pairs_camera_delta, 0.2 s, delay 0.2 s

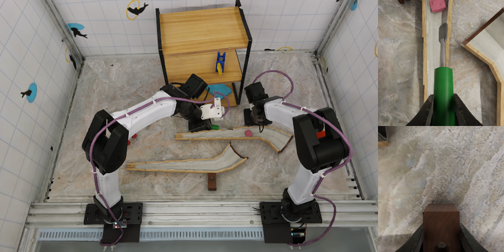R 266 -25 1059, 11 13 99, 99 -7 -10, 30. L 73 1 953, 55 40 74, 4 87 -50, 18. Camera 951, -4 -49 -87

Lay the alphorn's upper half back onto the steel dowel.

R: grip=-14 | L: position x=-23 y=-2 z=-30 rotation rx=+0.4 ry=+3.6 rz=+0.1 grip=-13
